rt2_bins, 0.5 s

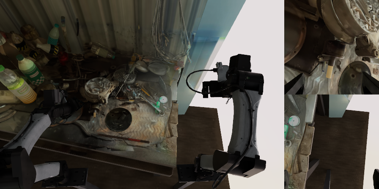R 274 -376 328, 48 0 -88, -2 -100 -1, 98. L 329 289 143, 58 -28 -76, 31 -79 52, 65. Camera -149 -49 940, 56 -1 -83, -3 -100 -1

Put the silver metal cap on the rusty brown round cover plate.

0 128 128 128 128 128 128 0 165 157 124 156 137 110 85
